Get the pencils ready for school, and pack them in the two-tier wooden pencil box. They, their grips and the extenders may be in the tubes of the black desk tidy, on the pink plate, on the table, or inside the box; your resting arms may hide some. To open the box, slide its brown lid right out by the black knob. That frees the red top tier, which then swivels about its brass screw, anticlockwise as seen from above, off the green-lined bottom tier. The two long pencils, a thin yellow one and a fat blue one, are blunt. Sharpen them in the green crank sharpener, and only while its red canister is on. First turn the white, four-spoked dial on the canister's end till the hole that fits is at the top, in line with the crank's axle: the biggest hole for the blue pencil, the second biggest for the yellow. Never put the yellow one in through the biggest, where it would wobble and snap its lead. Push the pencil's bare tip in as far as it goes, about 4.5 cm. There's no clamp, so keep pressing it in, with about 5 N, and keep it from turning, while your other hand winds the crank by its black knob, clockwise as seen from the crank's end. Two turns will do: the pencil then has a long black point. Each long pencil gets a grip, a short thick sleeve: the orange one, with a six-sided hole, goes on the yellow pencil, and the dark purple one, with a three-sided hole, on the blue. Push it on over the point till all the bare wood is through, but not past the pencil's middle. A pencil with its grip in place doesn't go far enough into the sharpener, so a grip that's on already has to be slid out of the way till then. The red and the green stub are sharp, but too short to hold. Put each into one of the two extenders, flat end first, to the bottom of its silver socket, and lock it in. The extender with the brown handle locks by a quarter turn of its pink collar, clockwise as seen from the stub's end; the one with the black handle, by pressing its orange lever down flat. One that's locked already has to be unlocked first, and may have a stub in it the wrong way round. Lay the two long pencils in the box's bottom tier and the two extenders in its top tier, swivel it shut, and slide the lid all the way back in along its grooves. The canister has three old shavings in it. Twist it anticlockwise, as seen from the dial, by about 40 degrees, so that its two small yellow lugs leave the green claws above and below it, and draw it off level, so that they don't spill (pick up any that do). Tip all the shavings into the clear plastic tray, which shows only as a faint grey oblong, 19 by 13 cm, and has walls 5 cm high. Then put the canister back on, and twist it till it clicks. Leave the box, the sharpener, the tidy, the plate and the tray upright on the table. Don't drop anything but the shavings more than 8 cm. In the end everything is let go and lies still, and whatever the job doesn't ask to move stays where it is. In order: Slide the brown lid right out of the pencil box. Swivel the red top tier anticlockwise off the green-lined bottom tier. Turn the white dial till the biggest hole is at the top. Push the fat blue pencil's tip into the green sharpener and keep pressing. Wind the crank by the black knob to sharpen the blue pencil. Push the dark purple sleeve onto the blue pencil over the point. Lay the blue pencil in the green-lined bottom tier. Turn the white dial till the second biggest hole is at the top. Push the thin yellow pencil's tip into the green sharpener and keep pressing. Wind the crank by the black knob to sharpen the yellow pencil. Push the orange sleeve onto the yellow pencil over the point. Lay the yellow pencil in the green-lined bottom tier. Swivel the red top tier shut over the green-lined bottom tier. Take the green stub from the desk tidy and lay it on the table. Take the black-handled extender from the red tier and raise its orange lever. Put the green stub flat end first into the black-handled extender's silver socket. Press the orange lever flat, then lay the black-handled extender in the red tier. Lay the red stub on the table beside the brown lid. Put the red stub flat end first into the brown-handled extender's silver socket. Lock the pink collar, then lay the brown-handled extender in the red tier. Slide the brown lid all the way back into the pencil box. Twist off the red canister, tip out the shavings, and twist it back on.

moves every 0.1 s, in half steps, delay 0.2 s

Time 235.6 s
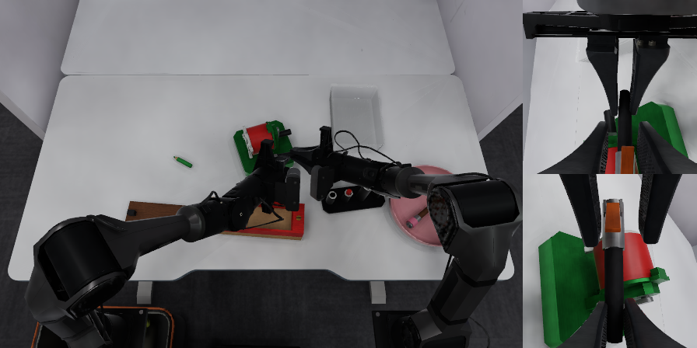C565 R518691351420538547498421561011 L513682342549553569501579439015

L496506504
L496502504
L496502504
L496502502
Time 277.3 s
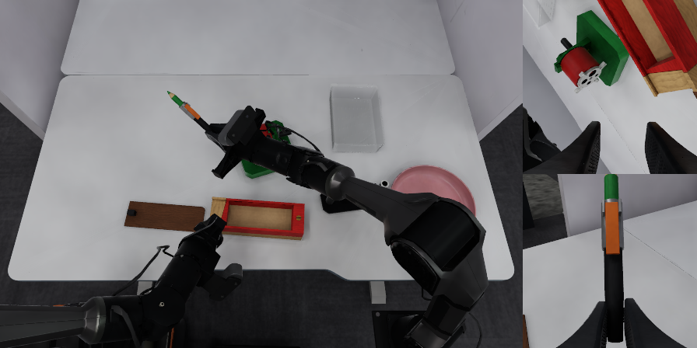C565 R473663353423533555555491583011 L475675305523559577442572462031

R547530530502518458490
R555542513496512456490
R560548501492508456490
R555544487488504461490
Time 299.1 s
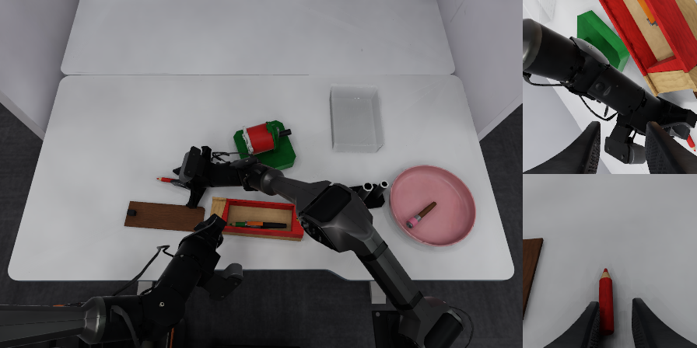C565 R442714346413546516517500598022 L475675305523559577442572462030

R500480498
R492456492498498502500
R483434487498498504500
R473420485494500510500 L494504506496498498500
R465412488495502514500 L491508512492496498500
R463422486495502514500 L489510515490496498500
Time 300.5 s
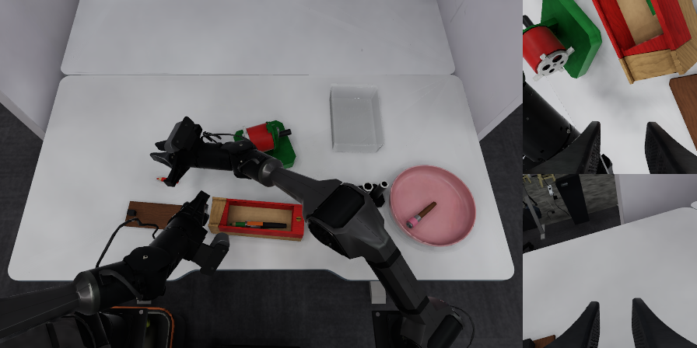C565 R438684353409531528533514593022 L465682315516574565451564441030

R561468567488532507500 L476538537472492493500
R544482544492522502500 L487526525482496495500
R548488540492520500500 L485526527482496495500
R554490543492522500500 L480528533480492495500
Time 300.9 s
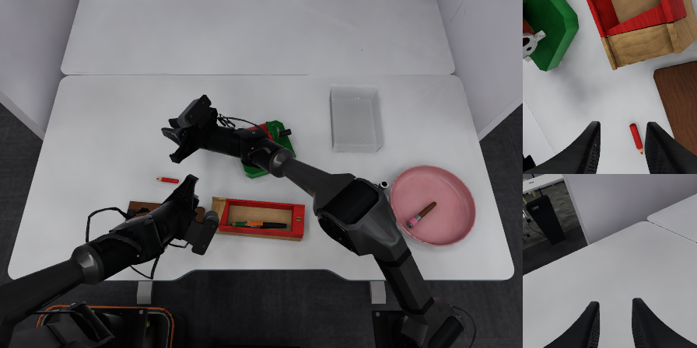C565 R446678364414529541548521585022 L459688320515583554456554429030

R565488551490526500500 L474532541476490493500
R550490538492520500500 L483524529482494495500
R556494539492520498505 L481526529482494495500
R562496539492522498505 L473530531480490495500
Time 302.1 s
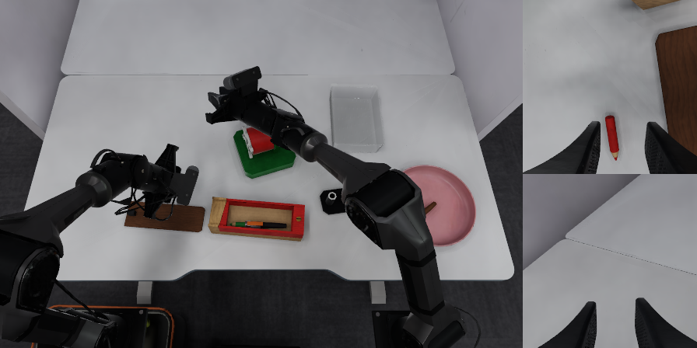C565 R474675384432535565574529561026 L447700336515596525471528409030

R581508526490524496500 L466536534472488495500
R561506519492518496500 L473530521480490497500
R567508517492518496500 L475528519480492497500
R573510515490520496500 L473530521478492497500
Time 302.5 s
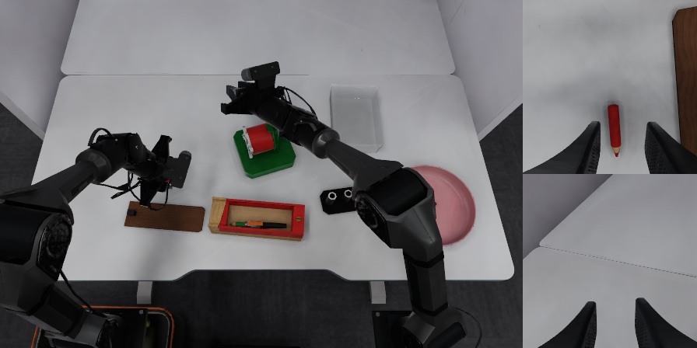C565 R485675389441538571580532550026 L442704341516598514477518404030

R583512516490522494500 L471532525476490495500
R563508511492516496500 L477526515482492497500
R566510509492518496500 L482520509486494497500
R572512507490520496500 L486516507488494497500
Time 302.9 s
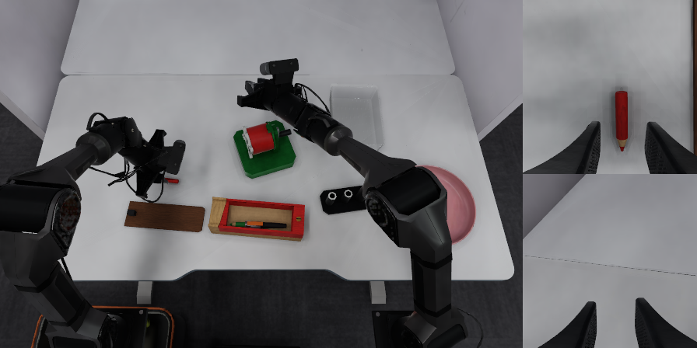C565 R496677392449542575586533539026 L439707345516599505482508402030

R584516506488522495500 L488516509488494497500
R564512503490516494500 L490514504490496498500
R568516499488516497500 L492512498492496498500
R572518495486518497500 L496510496
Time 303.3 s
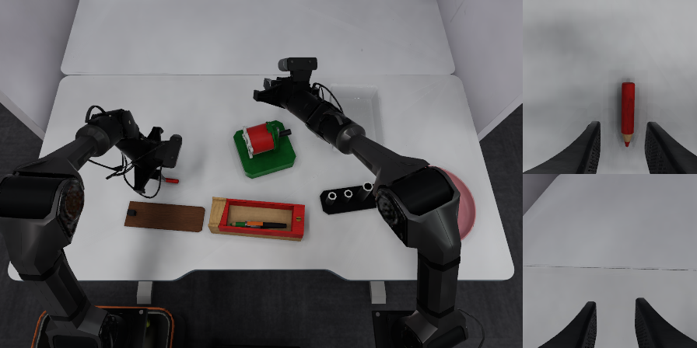C565 R508678394458547578590534527026 L437709347517598501483504402030

R582522492484520497500 L496508496
R590522492484522497500 L496508496
R594522490484522497500 L496508496
R591522486484522497500 L498508496
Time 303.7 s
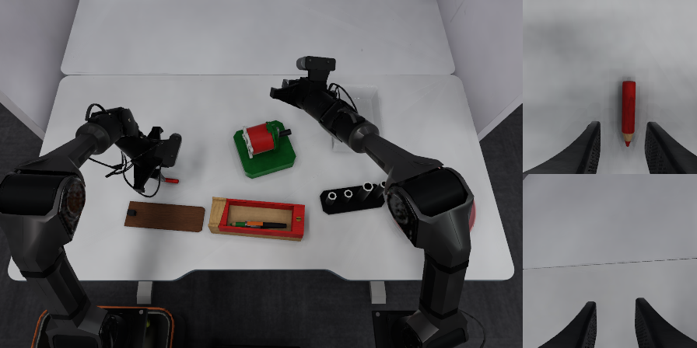C565 R520681394467553578593534516026 L437709347517598499483502401030

R563516487488516497500 L498504498
R561516485490518496500
R569516483488520497500
R583518478488522497500
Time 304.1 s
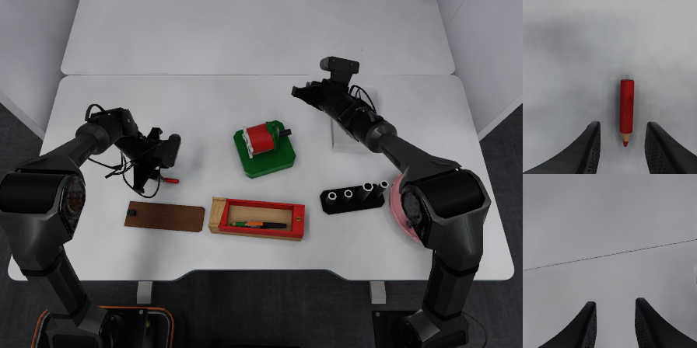C565 R532683393477559578594533504026 L437710347518598498484501401030

R569516483490518494500
R569518477490518494500
R573522470488518495500
R580524466484520495500
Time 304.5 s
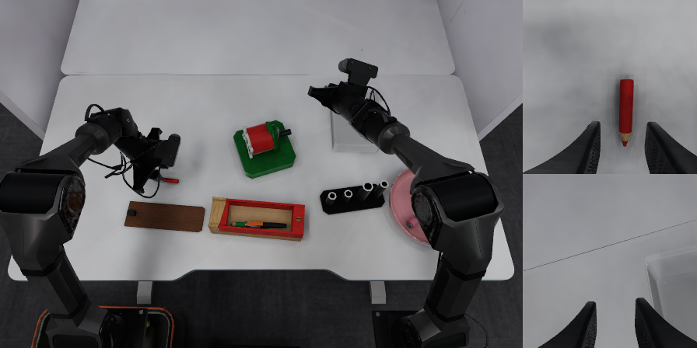C565 R544685391486563576594532491026 L437710347518598498484501401030

R563518473488514495500
R562520467486514495500
R564522461484516497500
R574526454482518497500
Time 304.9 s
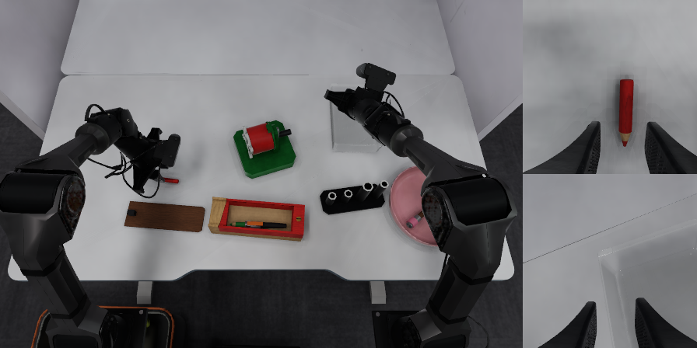C565 R555688387494568573593530480026 L437710347518598498484501401030

R558522463486514497500
R556522459486514497500
R560522453484516497500
R567526445480518497500
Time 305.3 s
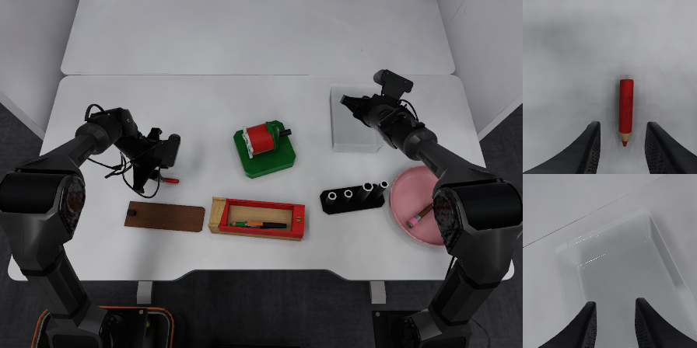C565 R565691382501573568591527469026 L437710347518598498484501401030

R552522455484514497500
R550522450484514499500
R553524443484516499500
R563526435480518499500
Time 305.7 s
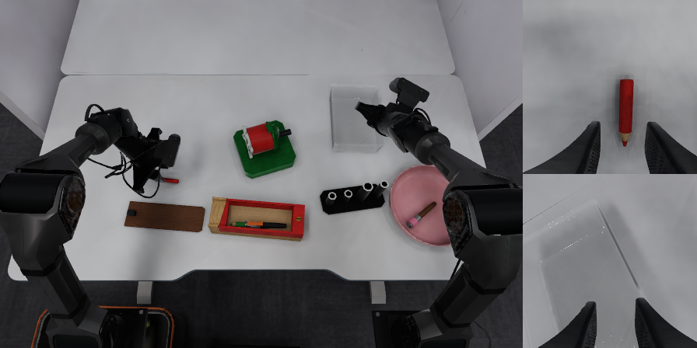C565 R574694376507579561588524459026 L437710347518598498484501401030

R548522448484514499500
R543522444482514499500
R545522436482514499500
R552526425478516501500
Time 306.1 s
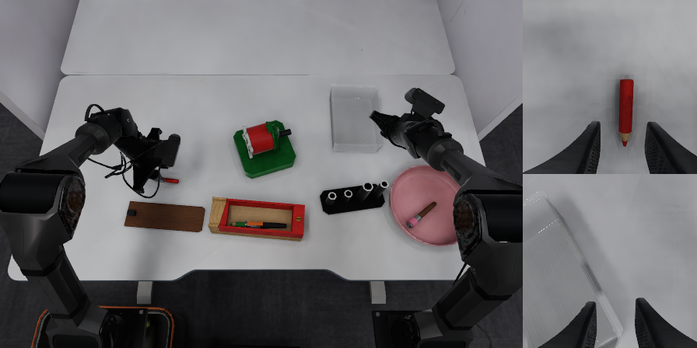C565 R582697368512583554584521449026 L437710347518598498484501401030

R541522440482514501500
R537522436482514501500
R537522428480514501500
R542524418478516501500
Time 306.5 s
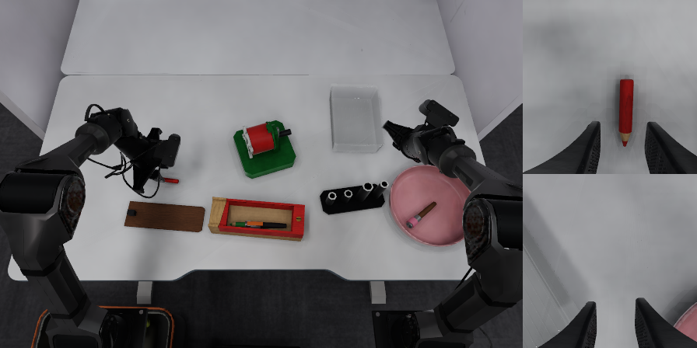C565 R590699359516588545579517441026 L437710347518598498484501401030

R533520434482512501500
R527520433482512503500
R526522423480514503500
R530524410476516505500
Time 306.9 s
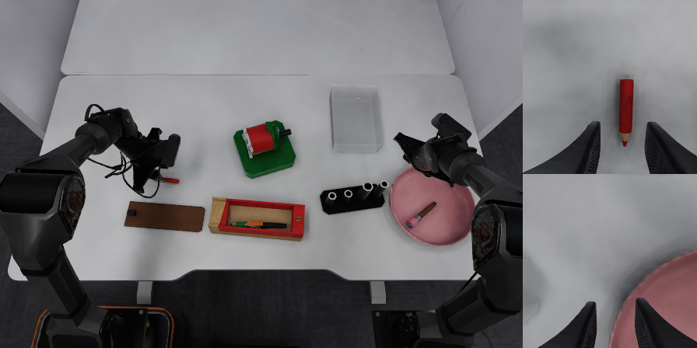C565 R596702350518591536574512433026 L437710347518598498484501401030

R523520429480512503500
R517516433482510503500
R513516437484508505500
R513516437484508505500
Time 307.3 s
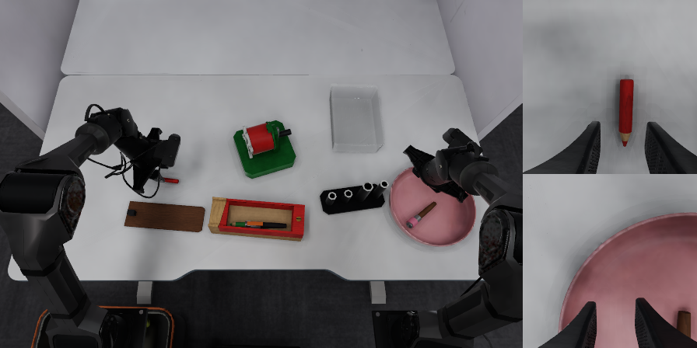C565 R600704340518595526567508427026 L437710347518598498484501401030

R509514441484508503500
R508512450486506503500
R506510458488504503500
R504510464490504502500
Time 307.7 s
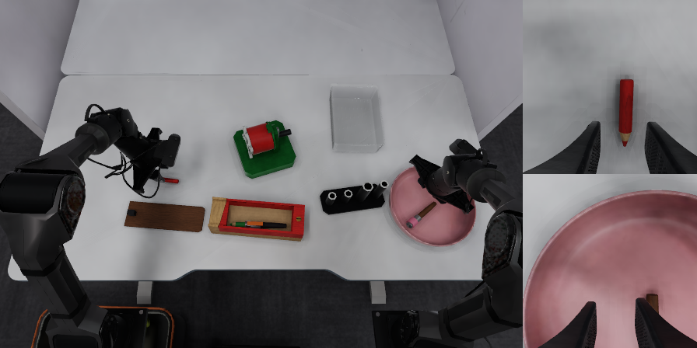C565 R602706332517596520564504423026 L437710347518598498484501401030

R502510466490504502500
R502508466490504500500
R502508466490502500500
R502508464490502500500
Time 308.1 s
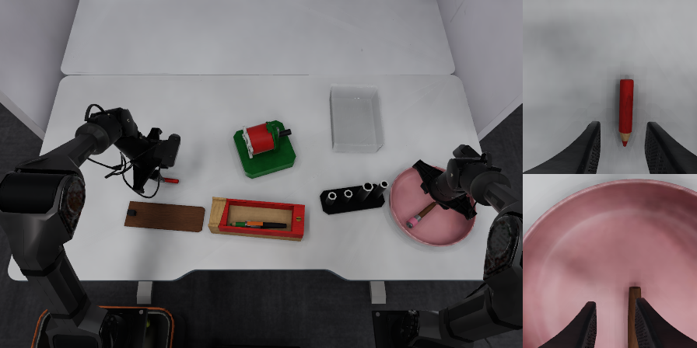C565 R603706329516597517562503422026 L437710347518598498484501401030

R501508470492502500500
R499506476492502500500
R499506480494500500500
R499506482
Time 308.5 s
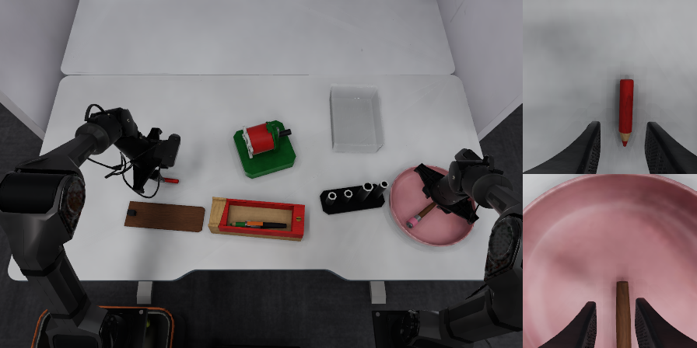C565 R603707327516598515561502421026 L437710347518598498484501401030

R499504484
R497504482
R497504486
R500502490
R500502496
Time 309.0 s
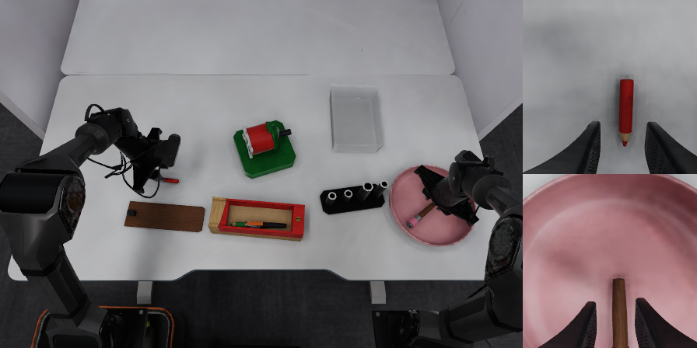C565 R603707326516598514561501421026 L437710347518598498484501401030

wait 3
R502506500 L502508500
R502512500 L504514498
R500524500498500502500 L506524498
R500530502 L504528498502502502500
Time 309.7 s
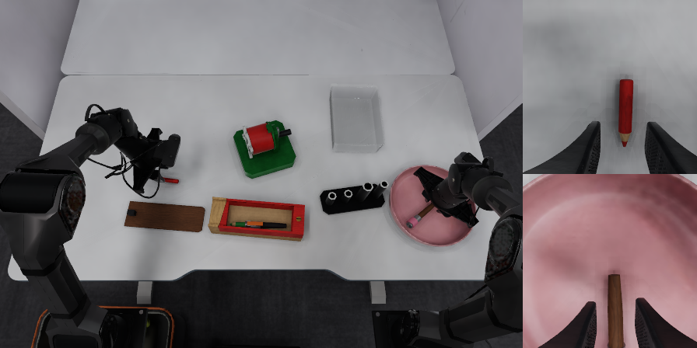C565 R603708325516598513561500421026 L437711346518598498484501401030

R500532504 L504530498
R500528504 L504528498
R500526504 L506524498
R500524504 L506522498
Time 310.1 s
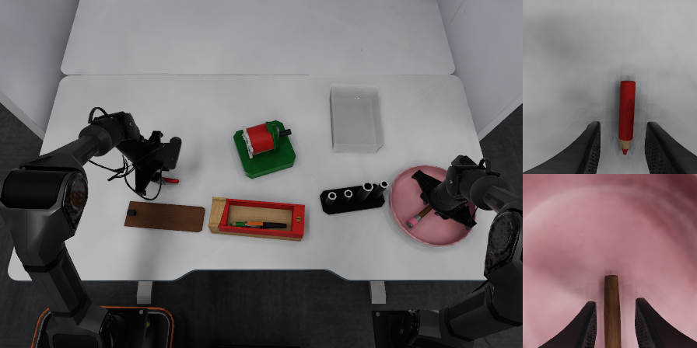C565 R603711324515598511562500421026 L436714347517598498485501401030

R500522504 L506520496
R500520504 L506518496
R500518504 L506518496
R500514502 L506512498
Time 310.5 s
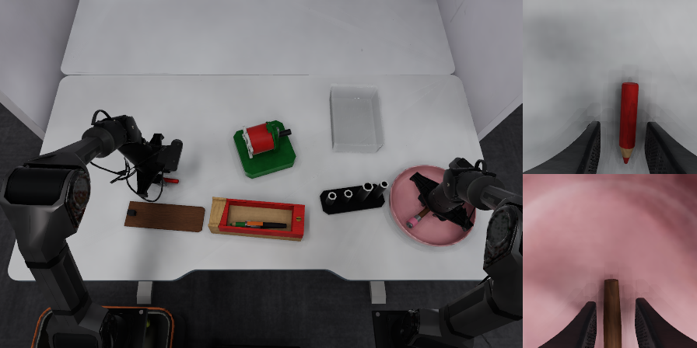C565 R603714324515598512562500421026 L436717347517598498486501401030

R500510502 L506508498
R500508502500500502473 L506506496502504500469
R500508502500500502473 L506506498502504500469
R500508502500500500488 L506506498502504500484
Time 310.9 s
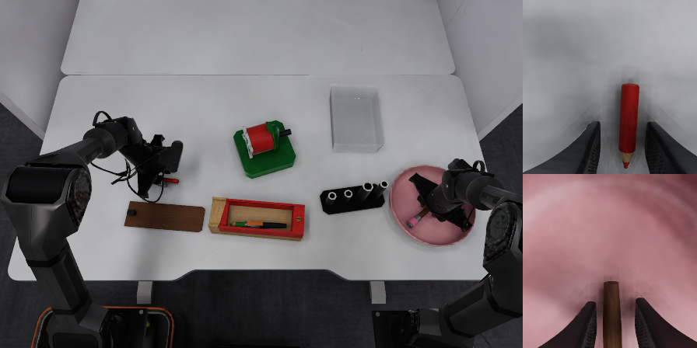C565 R603715324515598512562500421012 L436718347517598498486501401016

R500508504500500500489 L506506496500504500491
R500508502500502502489 L506506496500502502491
R500506504 L506506496500502502491
R500506502 L504506498
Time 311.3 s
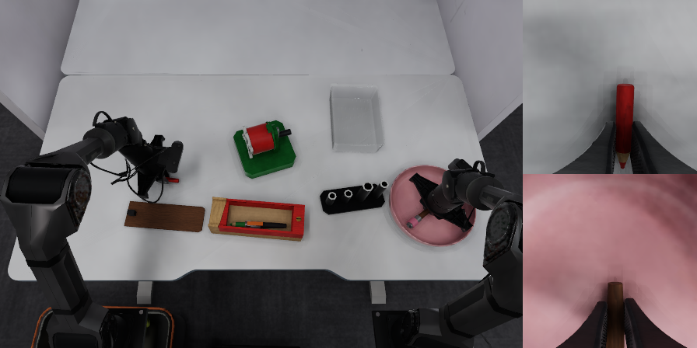C565 R603715324515598512562500421011 L436718346518598498485501401010

R500506504 L502506496
R500506504 L502504496
R500506504 L500504496
R500506502 L500504496
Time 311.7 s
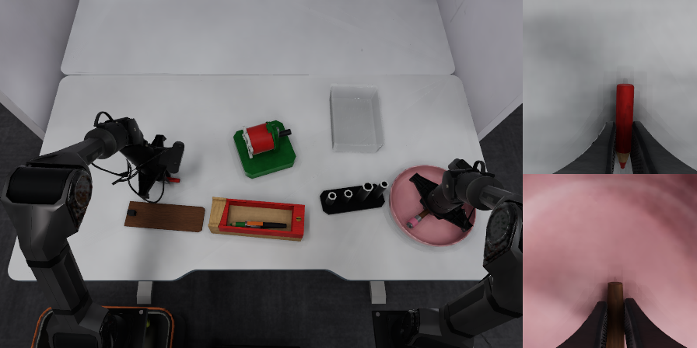C565 R603715324515598512561500421011 L437718347517599499484502401010

R500506502 L502504496
R500506502 L500504496
R500506502 L500504496
R500506504 L502504496
R500506504 L500504496
R500506502 L500504496
R500506502 L500504496
R500506502 L500504496
R500498502 L500498496
R500492504 L500490496
R496468504 L506470492498498500491
R492442504500498502490 L510450490496496498491
R472414509504494506490 L527432481490484496491
R453398514510490510490 L541420474486476493491
R433408517513486515490 L551426474486472493491
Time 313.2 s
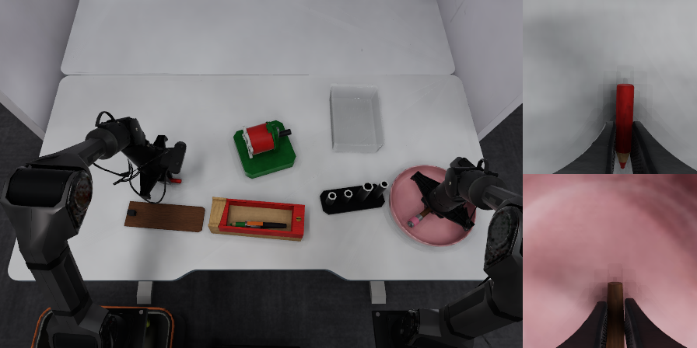C565 R603710325514598512562501421011 L439714344518598497486499401010

R423422518513486517490 L553436475486470491491
R421432518515484519490 L553444477486470491491
R441450515513488513490 L537456486490476492491
R439452517513488513490 L537456486490478492491
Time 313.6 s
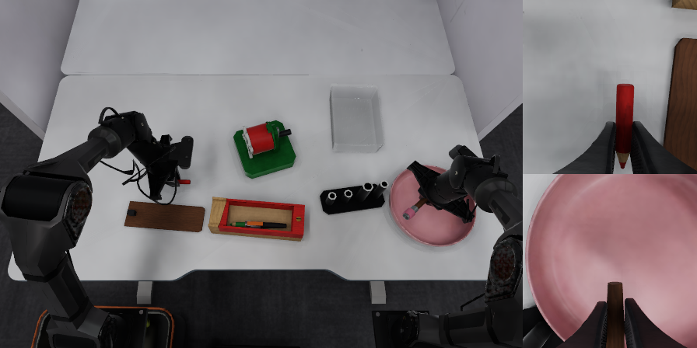C565 R592698326504598518566511426011 L448707339522597490500490400010

R429452517513486517490 L541454484490476492491
R417446520515484519490 L549450480488474493491
R433454517513488515490 L537456486490478492491
R431458517515486517490 L537458484490478492491
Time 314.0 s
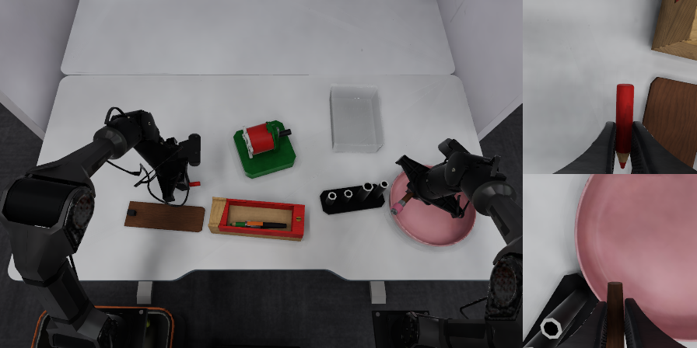C565 R582692328495597524569521431011 L455703335526596487512483402010

R423460518517484519490 L541456484490476492491
R411456520519482521490 L549452478488474491491
R429464517515486515490 L537458482490480492491
R429470517517486517490 L537462480488478493491
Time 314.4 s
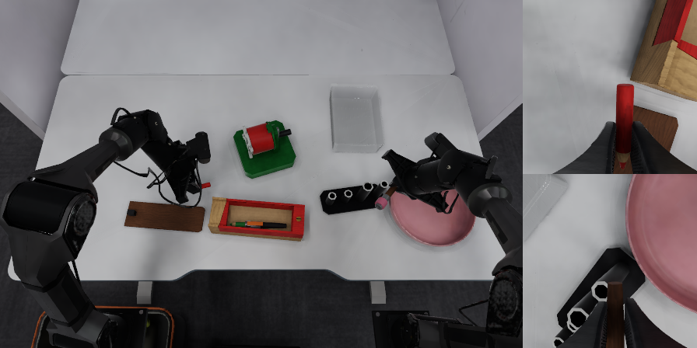C565 R571688331483594529572532438011 L463699332531594484523477405010

R421474520519486519490 L541462476486476493491
R409474520521482523490 L551460472484472491491
R431478513515486517490 L537464478488480493491
R429486513515486517490 L537466478488480493491
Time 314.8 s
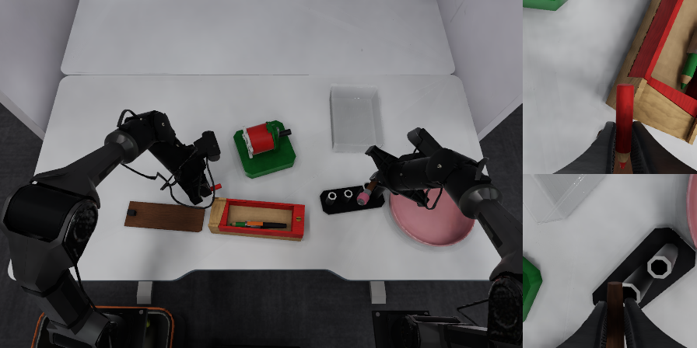C565 R559686333472590534572543446011 L470696328536592482533469411010

R421494514515486519490 L541466476486478493491
R409498516517482521490 L549464472484474491491
R430496511513486517490 L537466480488480493491
R430502511513486517490 L541468480488478493491
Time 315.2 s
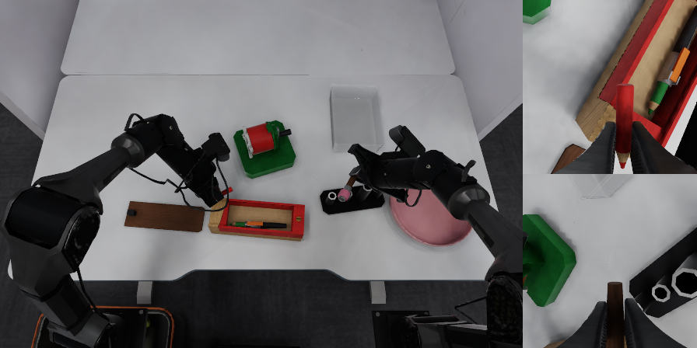C565 R547686336460584538571554455011 L477694324541589479542461418010

R422508512515486519490 L547468478488474491491
R416512512515484519490 L553466475486472491491
R428508511515486517490 L563466473483468489491
R442504511513488515490 L571466471481464487491
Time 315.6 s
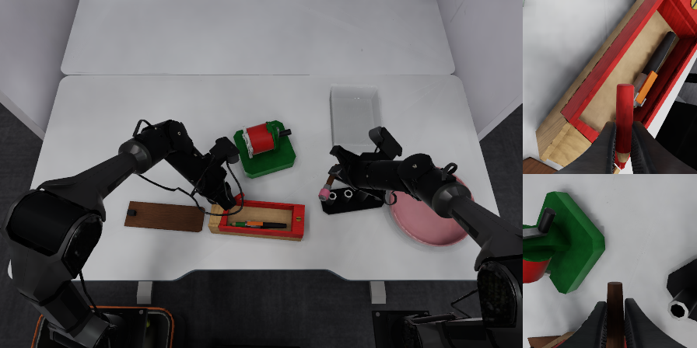C565 R536688338450577540568563463011 L484692319546586477550453427010

R460500506508492510490 L553470479487470489491
R474494503506496506490 L557472479485468489491
R484490499504496504490 L565472477483466489491
R488490497 L553474481488472491491
